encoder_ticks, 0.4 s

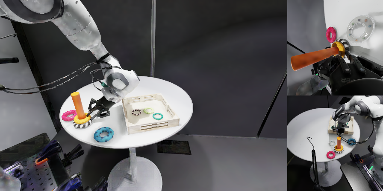R joints 8 39 0 -111 32 104 112, 409 182 45, -64 43 -63, 51 -37 -77, 30. Camera 183 -488 530, 60 64 -49, 72 -69 -1
2136,2489,2050,785,2417,3234,3324,30

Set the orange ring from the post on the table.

2134,2482,2054,768,2421,3251,3312,30
